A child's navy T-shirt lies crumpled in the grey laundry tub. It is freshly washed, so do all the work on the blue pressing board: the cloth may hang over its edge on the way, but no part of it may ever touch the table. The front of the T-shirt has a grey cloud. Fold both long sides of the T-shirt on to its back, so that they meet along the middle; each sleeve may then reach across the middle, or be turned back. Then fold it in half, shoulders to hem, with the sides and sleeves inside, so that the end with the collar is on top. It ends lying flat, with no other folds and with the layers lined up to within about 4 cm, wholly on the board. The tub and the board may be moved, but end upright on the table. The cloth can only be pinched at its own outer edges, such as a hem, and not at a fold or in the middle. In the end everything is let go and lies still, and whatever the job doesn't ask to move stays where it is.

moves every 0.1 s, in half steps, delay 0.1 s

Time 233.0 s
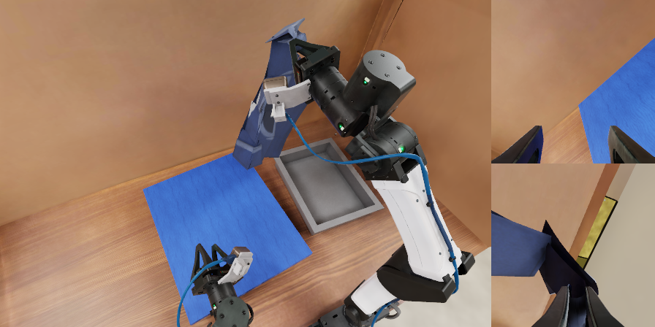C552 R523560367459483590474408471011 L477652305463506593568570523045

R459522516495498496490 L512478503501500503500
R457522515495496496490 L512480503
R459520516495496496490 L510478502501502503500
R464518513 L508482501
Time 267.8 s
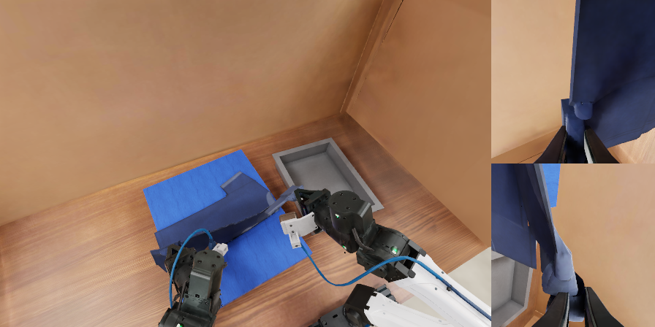C552 R535645336458544580466411531011 L455659305445542572511589456011

R509534473464504487490 L525546460478492465490
R504536476462504487490 L526554468473494465490
R498536478463502489490 L526556469472496467490
R495522485474500496490 L522538479483496473490
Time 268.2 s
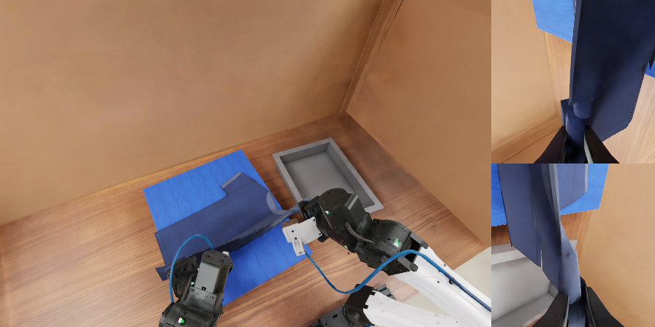C552 R538653331467565569457425550011 L458667298449562560524577441011

R491522490476500496490 L517536481482496475490
R492516493476500496490 L511534483479496478490
R489520495474500494490 L509536482476498479490
R493514497481500499490 L506526485483496484490
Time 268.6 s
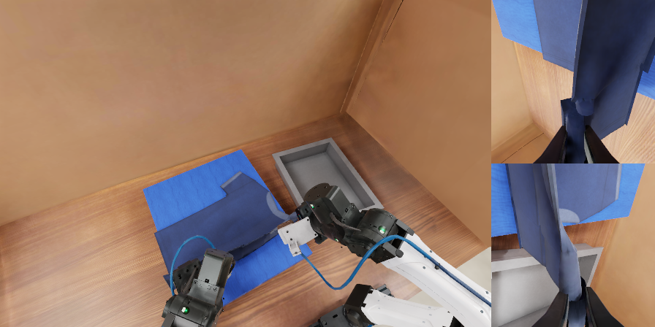C552 R537657330472575560453435559011 L461673296455572553531568433011

R491510501483500499490 L503522486486498486490
R493508501483500499490 L501520487487496488490
R492510503484500498490 L499520487486496488490
R492512503484500498490 L499520487485498489490
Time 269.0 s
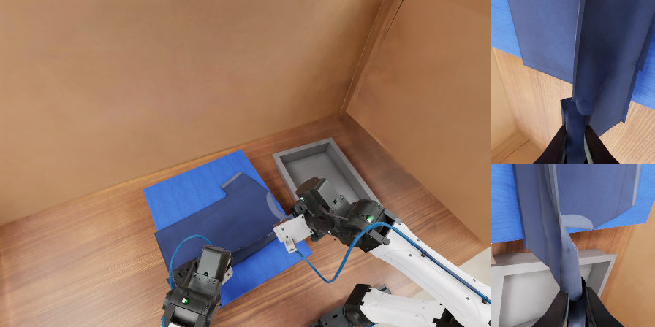C552 R536661330476582552450444566011 L462677295460580545536559427011

R492510503484500498490 L499518487485498489490
R492510503484500498490 L499520487485498489490
R496506500487500499490 L498514488489498491490
R496500498492500503490 L498508488492500494490
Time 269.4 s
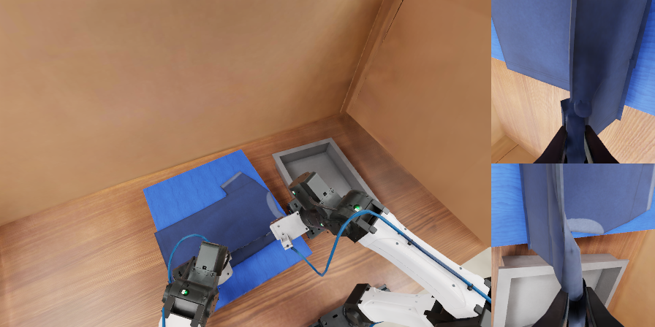C552 R535663331479587546448451570011 L462680294463584539539552424011

R499496497494500504490 L498504488495500496490
R499494497 L496502490
R501496498 L494502489
L494502489
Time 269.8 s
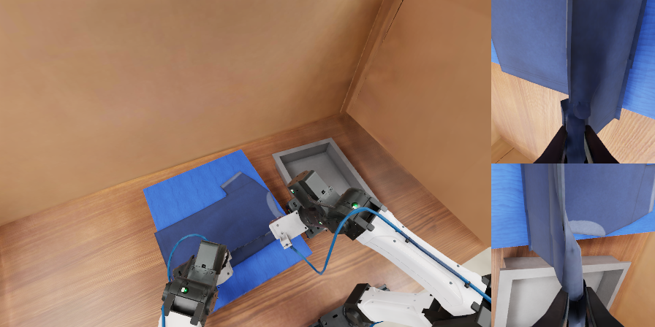C552 R535663331479587544448452570011 L463680294465586538540550423011

L497500492
L498500495
L498498495
L497498497
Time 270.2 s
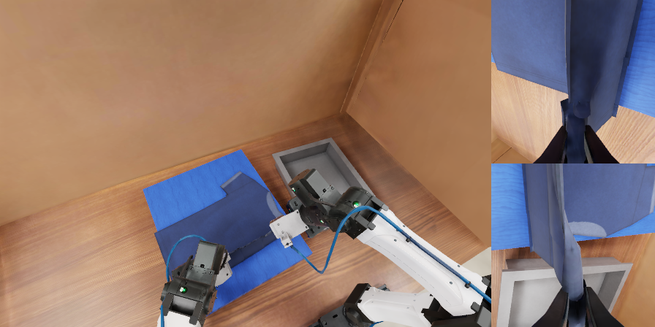C552 R535663331478588543449452571011 L462681293465586536541549423011

hold
hold
hold
hold
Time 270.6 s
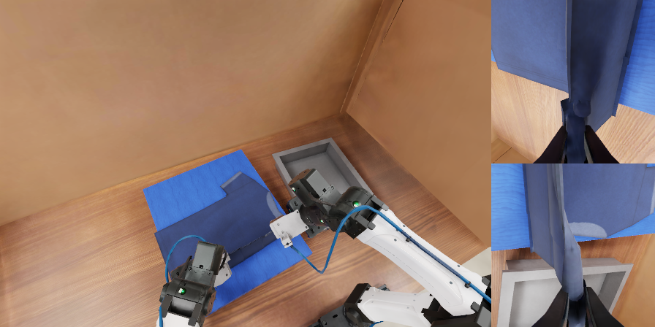C552 R535663331478588543449452571011 L462680293465586537540549423011

hold
R489504515488500493490 L496504505485500494490
R479508530474500485490 L493506512471500486490
R467514545465498481490 L494508526463500480490
R464518546460496481490 L500514532460504475490
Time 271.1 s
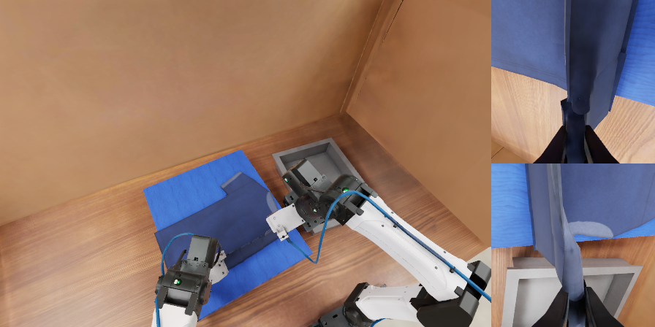C552 R533664334485593534447463577011 L460680293467591527544540419011

R465518544469496487490 L501520535468506478490
R465518542479494493490 L501522539475506481490
R471522538483494495490 L499526539479506483490
R475526535483494493490 L495528539480506485490
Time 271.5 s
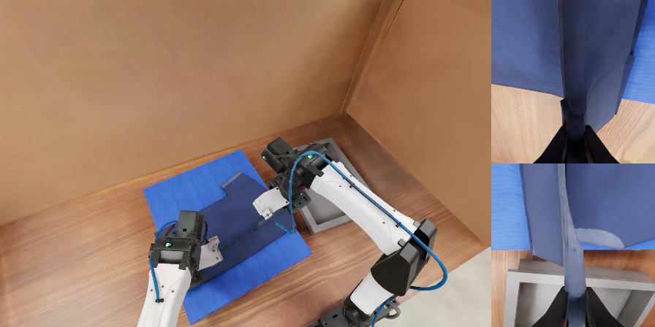C552 R528667342493598517446483582011 L458682298476596511547522414011

R477534536483494493490 L494534536482504486490
R478538532483494493490 L493536534481504488490
R485528520487494495490 L497528523487504490490
R487526516489494495490 L500528522489504491490
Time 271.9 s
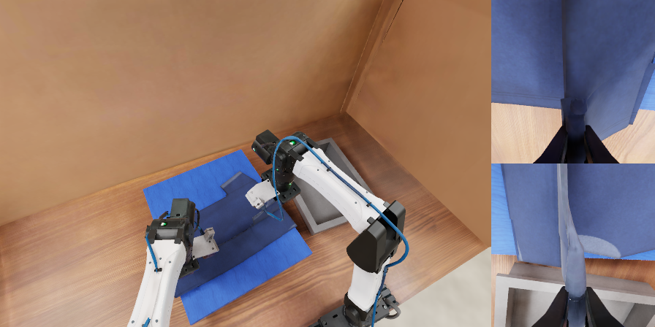C552 R525672348497600508445492583011 L455687303482598502548511413011

R490524513491496496490 L501526520490504492490
R489526515491496496490 L498528521490502494490
R494524508491496496490 L498526514490502494490
R493520506493496497490 L500522515492502494490
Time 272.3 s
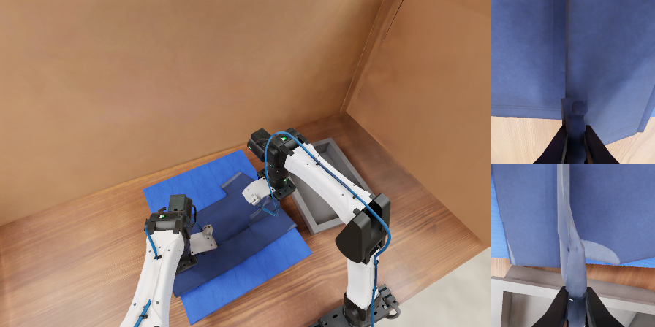C552 R523675351500600504445497584011 L455690306485599498547506412011

R493516506494494498490 L500520515493502495490
R493516508494494498490 L499520517493502495490
R495520507494496498490 L498522516493502495490
R495522507494496498490 L498522516493500497490
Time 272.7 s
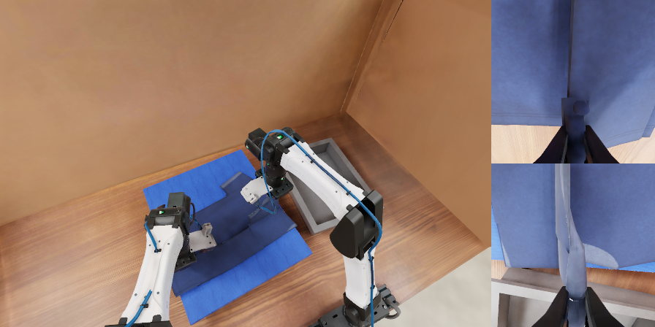C552 R522677353501600502445499583011 L454691307486599496547503412011

R496518505494496498490 L499520513493500497490
R497514503496496498490 L500516511494500498490
R497510501 L501514507
R498508499496496500521 L502512505497502497522
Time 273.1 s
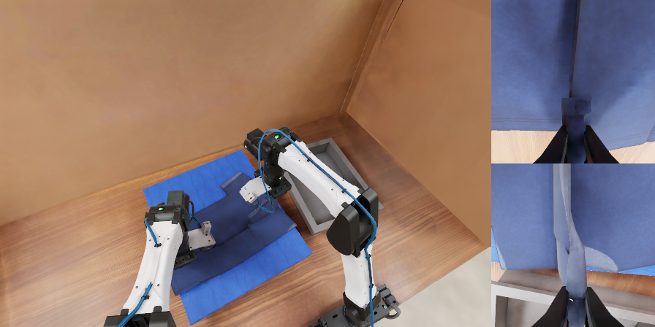C552 R522679354501600500445500583011 L453693309487599494547502412011

R498508499496496500521 L502512505497502497522
R498508499496496498516 L502512505497500497516
R499508497 L502510505
R499504497 L503506503
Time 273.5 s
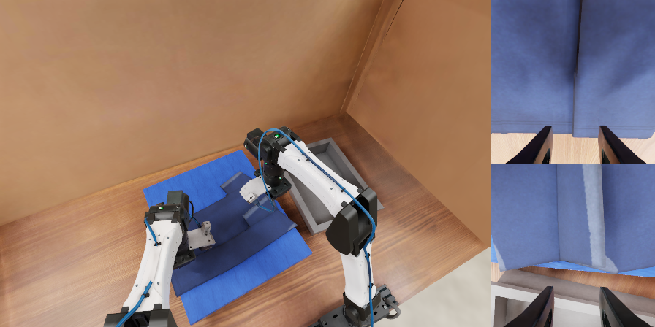C552 R522679354501600499444501583031 L453694309487599494547500412032

hold
hold
hold
hold
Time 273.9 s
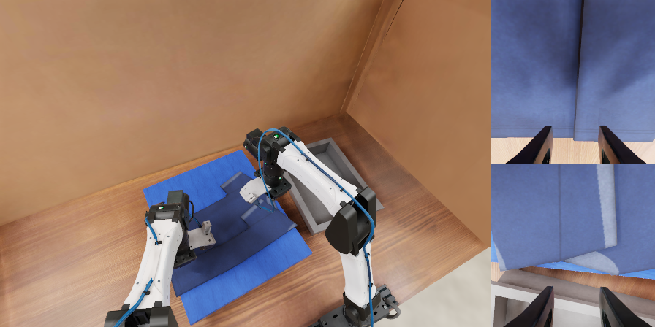C552 R522679354502600499444502583031 L454694309488599493547500412032

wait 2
R494468504510500508500 L506466502
R489434511518500514500 L514430503
R475434524521498517500 L526428504509500489500
R462448534522494515500 L536450506518498477500
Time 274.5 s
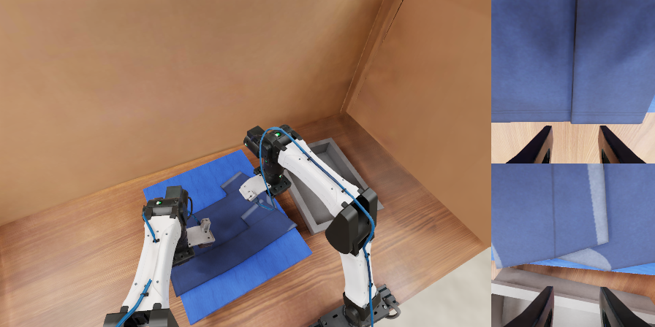C552 R520676355499600503444497583031 L454688309489599492547498412032

R451484540513492510500 L550478495520496467500
R443520544507490505500 L555482488524496462500
R452536532500492500500 L547490480517498468500
R451538534504492502500 L547500474514498467500
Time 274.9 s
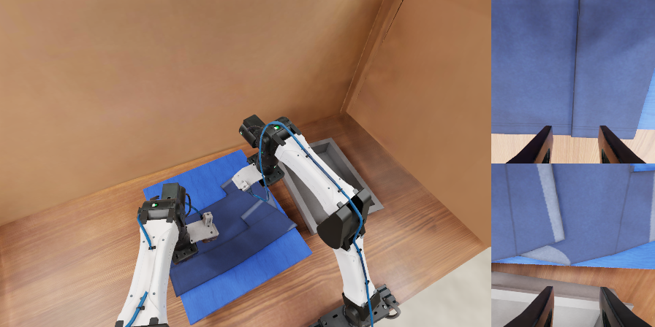C552 R513673363492599511442487580031 L460684311503600503548501412032

R445528540510492506500 L548508477514498465500
R449522535512492507500 L545508475513498469500
R447530534512492507500 L547504476514498467500
R448530537513492510500 L547504476514498467500
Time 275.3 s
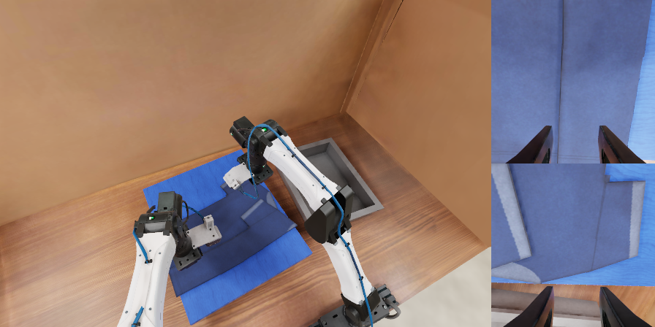C552 R506678369489598514440482578031 L465686310518598511549501413032

R451526536513492510500 L545504475513498469500
R469520518507494505500 L533500477508498475500
R471518512506494502500 L531498478507496479500
R469516513507494505500 L527500481506496481500
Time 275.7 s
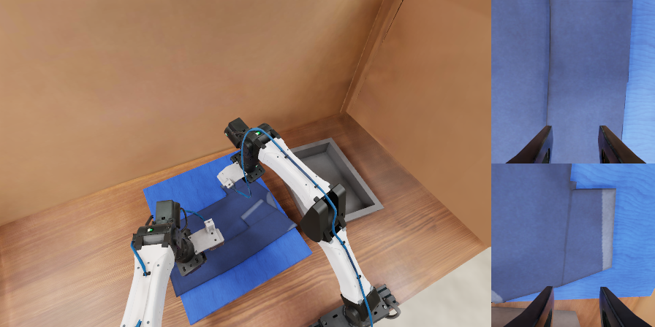C552 R500682375484597520439475575031 L470687309530594517549501413032

R467516517507494505500 L526502478506496481500
R473516513505496504500 L524502479505496483500
R477514510506496502500 L519500480503496486500
R477510508505496504500 L518500482505498487500
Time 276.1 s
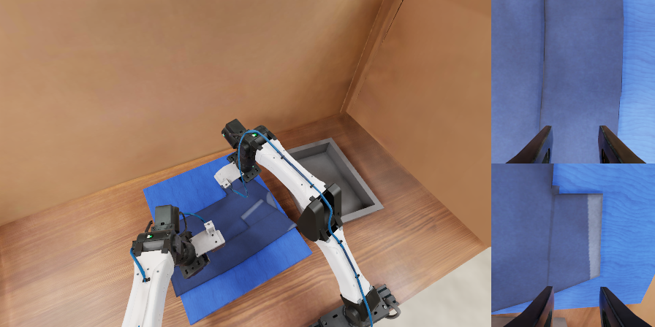C552 R496685378482596523438471573031 L473688309537591521550500413032

R478510506505496504500 L517500481505498489500
R481514505 L517500481503498488500
R481520503502496501500 L517500481503498488500
R485520500 L514500482502496490500
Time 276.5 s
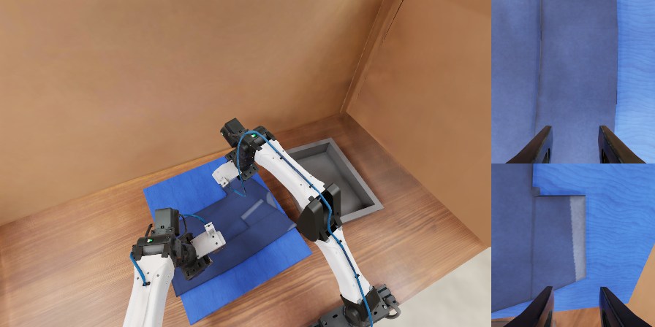C552 R494685381479594526438467571031 L475688309540589523550500413032

R486514497 L510500480500496494500
R490512494 L507498483
R492510494 L507498483
R492510494 L507500483
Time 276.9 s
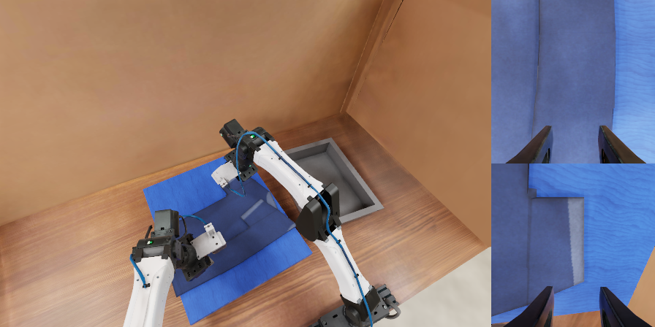C552 R494686381479594526438466571031 L475688308542588524550499414032

R492510494 L507500483
R494512493 L505498487
R498510495 L503500493
R501506498 L502502496
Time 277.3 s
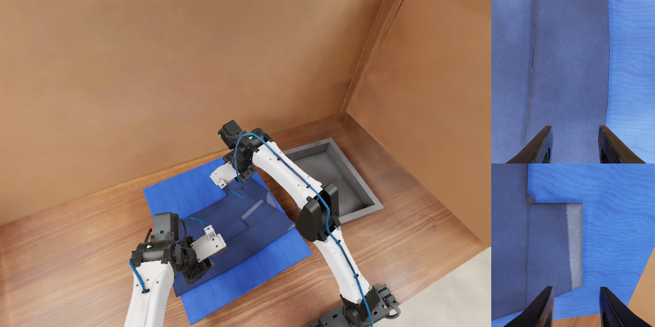C552 R492686380478594526437466570031 L476688307542587524551499414032

hold
hold
hold
hold
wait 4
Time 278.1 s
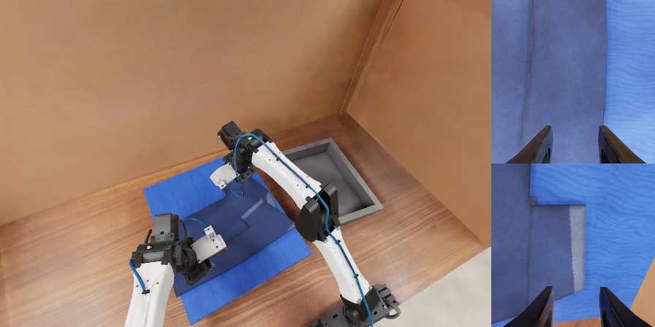C552 R492687380479594526437467570031 L476688306543587524551499414032

R492516510 L501514503
R485534520 L502528505
R485532520 L504526502498498499500
R485528522504498502494 L504530500
R482516523508498506494 L504532500
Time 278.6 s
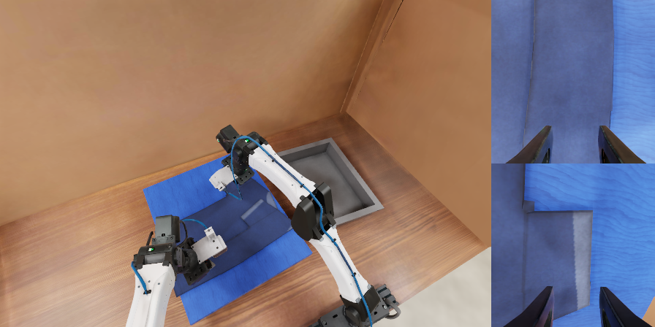C552 R491694382481595523436470571030 L476690307543587526552501414032

R484510524508498506500 L504532500496498500500
R493518512 L505532498494498500500
R497524507 L503532499494498500500
R494524508 L503532499494498500500
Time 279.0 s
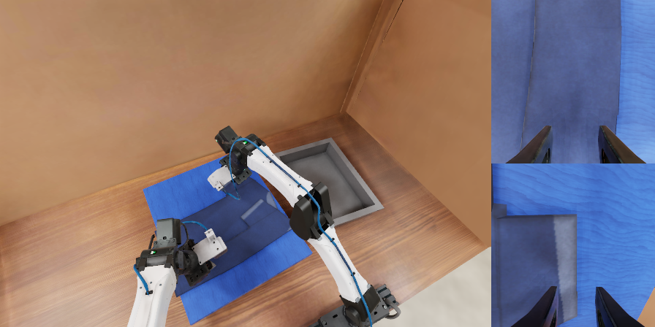C552 R489696385478594526437466569026 L476693308542586528553502415032

R496520509 L503530497492498499500
R498520506 L503532497491500501500
R500522504 L503532497491500501500
R501522503 L503534497493500501500
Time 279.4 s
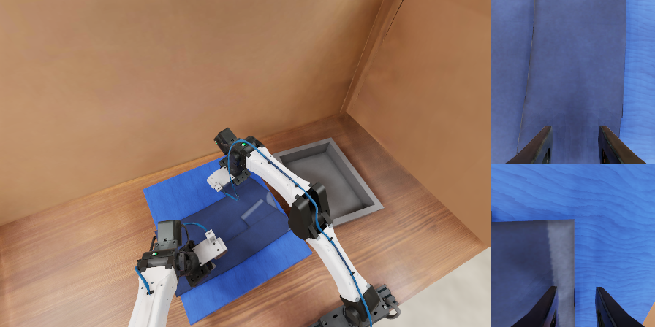C552 R488699386478594527437465569026 L476696308542586529554502416032

R504516500 L502530496493500501500
R504514500 L502526496491500501500
R506514500 L503520497491500501500
R507514499 L501518498493500501500
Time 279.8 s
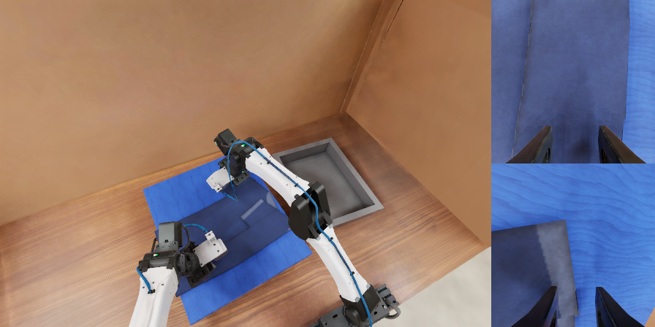C552 R487700386477593527437464569026 L476697308542586528554501416032

R507514499 L503516499494502500500
R507514499 L503518499494502500500
R507514499500500496489 L503514499
R507514499500500496489 L503506499
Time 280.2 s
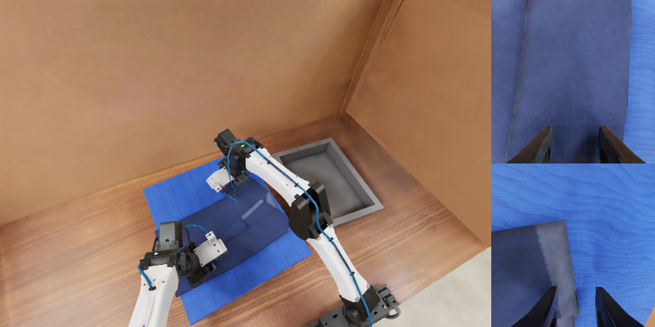C552 R487700386477593527437464569023 L476699308543587526554499416032

R506512500499500497494
R506510500
R506510500
R506510500
